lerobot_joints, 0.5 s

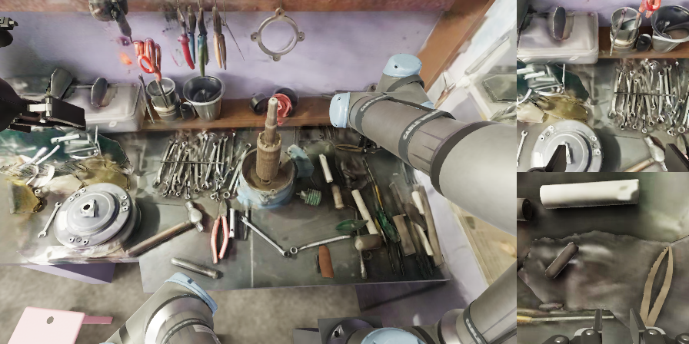R joints -89 -112 -103 -58 87 -92, 569 -388 78, -5 -5 -100, 100 5 -5, 28. L joints -44 -54 -110 -85 70 42, 378 319 431, 48 1 -88, 1 -100 0, 87. Camera 76 -1 771, 51 -4 -86, -4 -100 2
{"right_j1.pos": -89.2, "right_j2.pos": -112.2, "right_j3.pos": -103.1, "right_j4.pos": -57.6, "right_j5.pos": 86.8, "right_j6.pos": -92.2, "right_grip.pos": 32, "left_j1.pos": -43.9, "left_j2.pos": -54.0, "left_j3.pos": -110.3, "left_j4.pos": -84.5, "left_j5.pos": 70.5, "left_j6.pos": 41.5, "left_grip.pos": 99}

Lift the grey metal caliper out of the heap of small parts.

{"right_j1.pos": -96.3, "right_j2.pos": -118.7, "right_j3.pos": -97.1, "right_j4.pos": -54.5, "right_j5.pos": 89.9, "right_j6.pos": -100.3, "right_grip.pos": 32, "left_j1.pos": -43.9, "left_j2.pos": -54.0, "left_j3.pos": -110.3, "left_j4.pos": -84.5, "left_j5.pos": 70.5, "left_j6.pos": 41.5, "left_grip.pos": 100}
